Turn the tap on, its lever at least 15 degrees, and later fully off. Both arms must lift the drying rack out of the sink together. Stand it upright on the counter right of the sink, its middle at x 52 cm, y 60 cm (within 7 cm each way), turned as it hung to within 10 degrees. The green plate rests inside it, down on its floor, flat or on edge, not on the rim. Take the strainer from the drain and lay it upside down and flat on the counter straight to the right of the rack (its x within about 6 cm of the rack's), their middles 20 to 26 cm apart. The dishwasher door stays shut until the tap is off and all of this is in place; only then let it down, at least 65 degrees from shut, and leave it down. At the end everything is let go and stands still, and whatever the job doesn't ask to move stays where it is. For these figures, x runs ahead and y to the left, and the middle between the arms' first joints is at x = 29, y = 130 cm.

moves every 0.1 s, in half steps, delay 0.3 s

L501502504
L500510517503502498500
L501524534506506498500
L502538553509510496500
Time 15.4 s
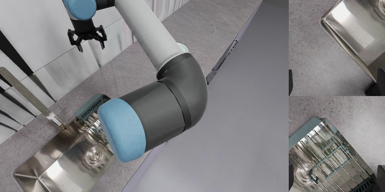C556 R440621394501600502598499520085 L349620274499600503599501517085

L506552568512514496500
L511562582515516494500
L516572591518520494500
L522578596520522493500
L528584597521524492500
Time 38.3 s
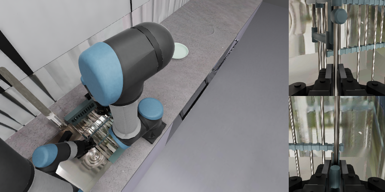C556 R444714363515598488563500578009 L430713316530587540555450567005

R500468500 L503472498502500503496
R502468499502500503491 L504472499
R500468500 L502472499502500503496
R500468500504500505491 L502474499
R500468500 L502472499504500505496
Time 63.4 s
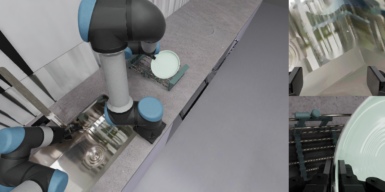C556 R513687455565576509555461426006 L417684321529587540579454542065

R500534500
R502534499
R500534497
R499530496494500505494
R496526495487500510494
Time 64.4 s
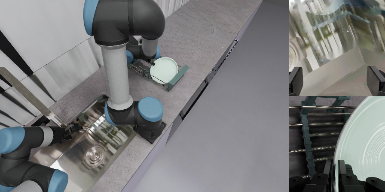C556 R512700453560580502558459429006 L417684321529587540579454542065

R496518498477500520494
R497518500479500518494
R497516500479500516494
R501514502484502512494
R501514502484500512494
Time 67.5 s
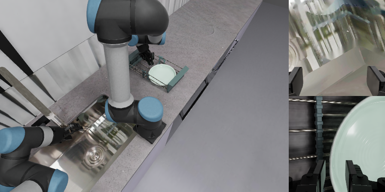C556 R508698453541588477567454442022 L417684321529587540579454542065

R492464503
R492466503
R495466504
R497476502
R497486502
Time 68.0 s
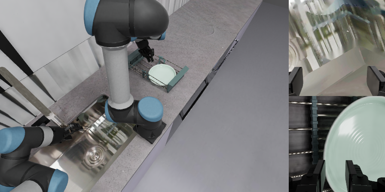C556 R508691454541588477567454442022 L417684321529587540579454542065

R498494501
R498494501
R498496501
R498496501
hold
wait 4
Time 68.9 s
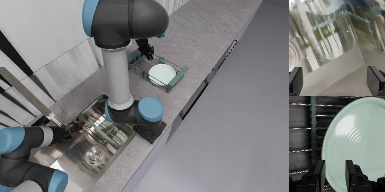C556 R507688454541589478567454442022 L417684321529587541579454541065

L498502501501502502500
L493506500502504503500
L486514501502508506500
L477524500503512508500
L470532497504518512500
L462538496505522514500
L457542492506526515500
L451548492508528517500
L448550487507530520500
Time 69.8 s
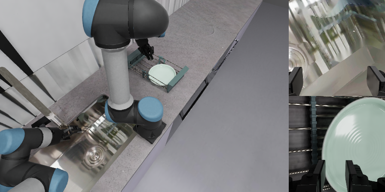C556 R507688454541589478567454442022 L412689321527588540586459531065

L445554484507532520500
L443556478507534520500
L444556475507534520500
L444556469507536520500
L446554468507536520500
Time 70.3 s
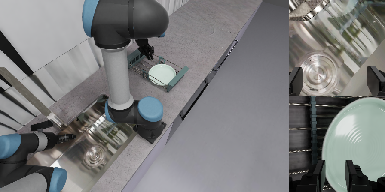C556 R507688454541589478567454442022 L401699319524589539595470509065

L448552464506536518500
L451548462506534518500
L456546461505532516500
L460542463505530516500
L464538465504528515500
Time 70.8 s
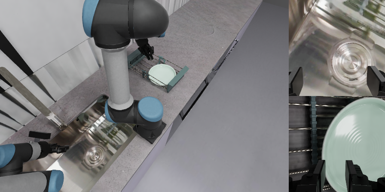C556 R507688454541589478567454442022 L389711312521590538597486479065

L469532466504526512500
L474528469503522510500
L480522473503516508500
L484516479502512506500
L492510486500508503500
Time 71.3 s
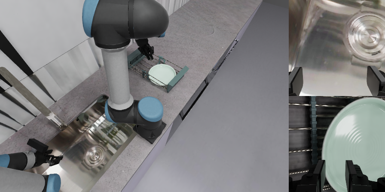C556 R507688454541589478567454442022 L381720304519591537590498457065

L495504494
hold
hold
hold
hold
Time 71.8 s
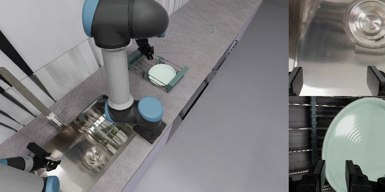C556 R507688454541589478567454442022 L378723301519592535587501450065

L505506506502502499500
L518522524502514496500
L539548546504530492500
L557572562508544487500
L571594564511550484500
L578606557512554483500
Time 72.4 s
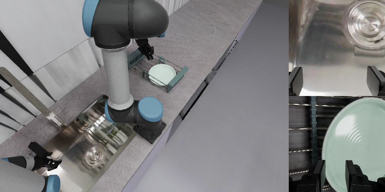C556 R507688454541589478567454442022 L380725303522591535584500446065

L581612542512552483500
L574604525514546485500
L561588512512536486500
L540558503508524491500
L518526501505512496500
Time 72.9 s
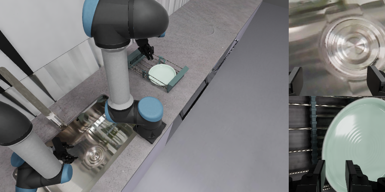C556 R507688454541589478567454442022 L396747315546584530557498418065

L506506501
hold
hold
hold
L510508500500500497500
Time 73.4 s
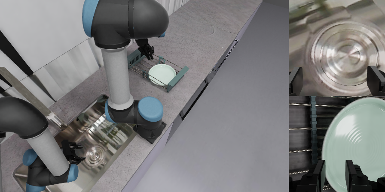C556 R507688454541589478567454442022 L402757317554580527545500411065

L517514500502502496500
L524518499502502493500
L524518499504502495500
L526520501502502493500
L526520501502502496500
L526520501501502494500
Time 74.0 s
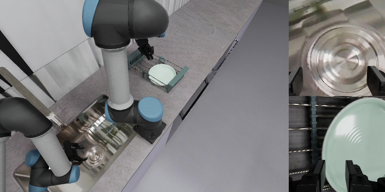C556 R507688454541589478567454442022 L406759316557578528544500410065

L526518498504502495500
L524520499502502493500
L524518499504502495500
L523520500501502494500
L524518499504502495500
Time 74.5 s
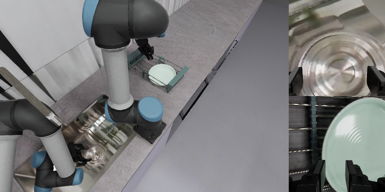C556 R507688454541589478567454442022 L412764316560575528543500410065

L517516500
L512514499
L503512500
L503512500
L500512500
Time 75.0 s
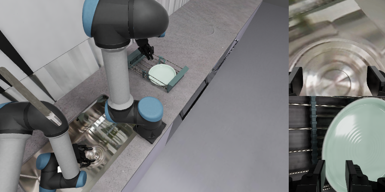C556 R507688454541589478567454442022 L416767317563572529542500409065

L502512499
L500512500
L500512500
L500508500
L500504500
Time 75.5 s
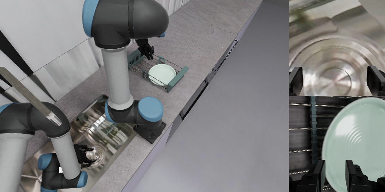C556 R507688454541589478567454442022 L416770317563572529542500409065

hold
hold
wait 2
L499502498499502498460
L499502498499502498460
L500500500500500500460
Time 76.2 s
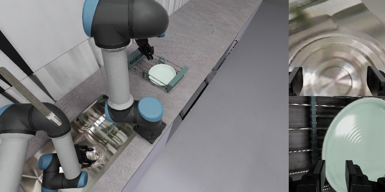C556 R507688454541589478567454442022 L416771317563572529542500409065

L500498503500500500460
L500500500500500500467
L499500498500500500467
L500500500500500500467
hold
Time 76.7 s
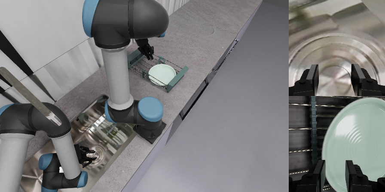C556 R507688454541589478567454442022 L416771317563572528541500409033

hold
hold
hold
hold
hold
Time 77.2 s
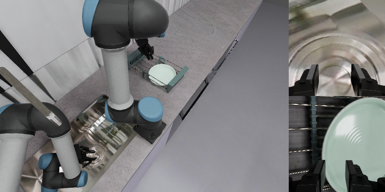C556 R507688454541589478567454442022 L416771317563572528541500409033

L500492500
L500484500
L499478498
L497478500
L490478500500498503490
L483478500
L477478500498498507490
L476478501496498505490
L476478501498498507490
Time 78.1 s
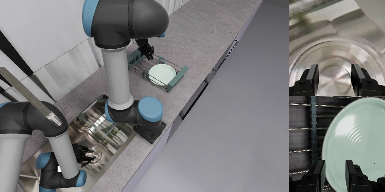C556 R507688454541589478567454442022 L415767316563573528541500409033

L473478500498498504490
L473478500498498507490
L473478500496496505490
L474480499498498507490
L474480499496498505490
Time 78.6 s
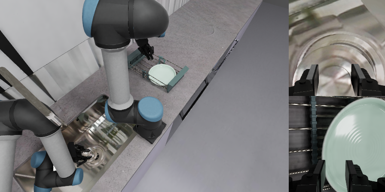C556 R507688454541589478567454442022 L410762316559576528543500410033

L476480501498498507490
L476480501496498505490
L484488499
L493494500
hold
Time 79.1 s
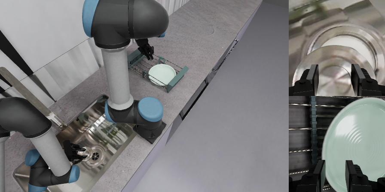C556 R507688454541589478567454442022 L404758316554580526545499410033

hold
L494490499501496502490
L479466498496486505490
L456434495491472512490
L438406487486460515490
L427392472486452515490
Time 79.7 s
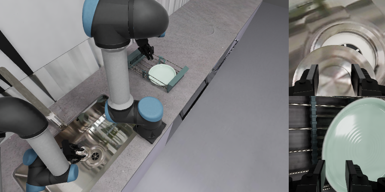C556 R507688454541589478567454442022 L402755316553581527547499412033

L422388456488448517490
L424396442489446516490
L433410438491450514490
L450434443494460509490
L468458461498474507490
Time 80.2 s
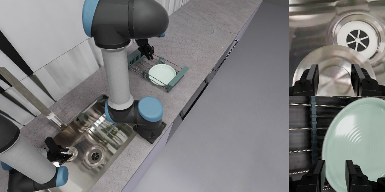C556 R507688454541589478567454442022 L387734310533588533573498432033

L486484481500488503490
L496496495
hold
hold
hold
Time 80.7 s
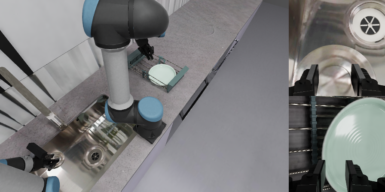C556 R507688454541589478567454442022 L379723301519591536587501451033

L501480512508498497490
L505430534526492488490
L510356557555486476490
L513284560577486470490
L518236537589492468490
L526222498591500474490
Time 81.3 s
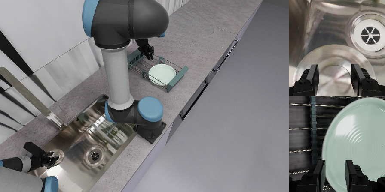C556 R507688454541589478567454442022 L380712306523583550589502455033

L537246460582508483490
L541300442566512491490
L530374450540510497490
L514446475519504498490
L502488493
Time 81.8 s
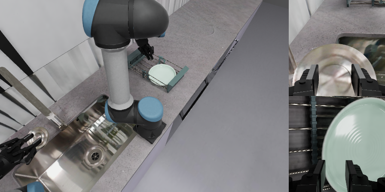C556 R507688454541589478567454442022 L386655305536530589590514459033

hold
hold
hold
R490500497500498503500
R460498490497490510500
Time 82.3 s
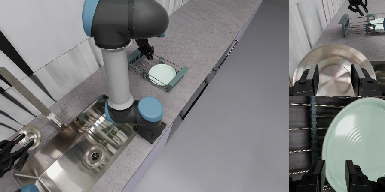C556 R507688454541589478568455442022 L388648302537522590589517459033

R418498477493480520500
R372494459488466531500
R336490438486456541500
R306484415486446548500
R286476388484438555500
R274466359483432560500
R273456331479428566500
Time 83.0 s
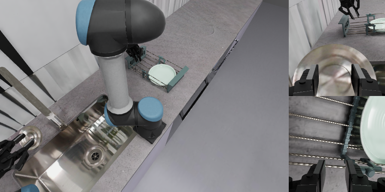C556 R482686446526594479587468463022 L388648302537522590589517459033

R281444305479426568500
R295434281480424570500
R319422263481424572500
R347416253481428572500
R379410253480432570500
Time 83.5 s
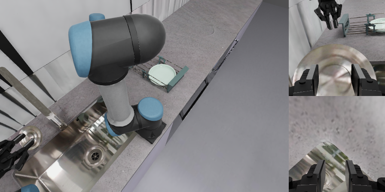C556 R431676410491595470597515518022 L388648302537522590589517459033

R410408260481438564500
R437408277481444562500
R461414299482452556500
R479424328484462549500
R493436360487470540500
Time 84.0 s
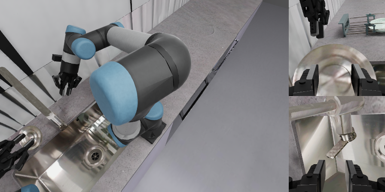C556 R400656355466575444553565555022 L388648302537522590589517459033

R500452397489478528500
R503470438493486518500
R502488473496496508500
R500498493
hold
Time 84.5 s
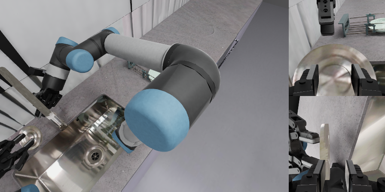C556 R396640320461555426511582556022 L388648302537522590589517459033

hold
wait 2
R497506492
R494510485
R495510486
R493510488499500498508
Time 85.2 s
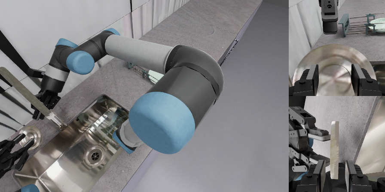C556 R396640319460554426510583555022 L388648302537522590589517459033

R493510488499500498508
R491512484499500498508
R493510488
R493510488
R494508489
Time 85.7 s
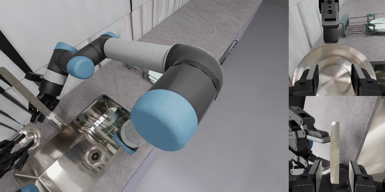C556 R395642316460554426510583555030 L388648302537522590589517459033

R497506492
R497506492
R497506492
R496508491
R497506492
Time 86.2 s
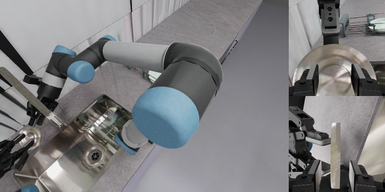C556 R394643314460554426510583555030 L388648302537522590589517459033

R497508492
R496506495
R496506495
R496504495
R498506494
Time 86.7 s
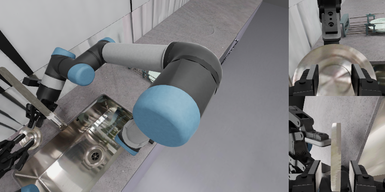C556 R393644312460554426510583555030 L388648302537522590589517459033

R499506496
R498504497
R498504497
R496504495
R498504497
